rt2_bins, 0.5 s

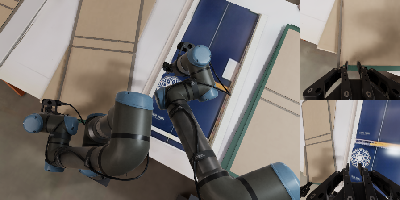R 519 144 206, 9 29 -95, 25 -93 -26, 35. L 120 552 40, 32 12 -94, 35 -94 0, 35. Camera 70 28 1266, 26 13 -96, 46 -89 0

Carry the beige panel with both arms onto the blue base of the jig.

0 146 220 77 141 148 144 154 151 147 144 108 134 126 153
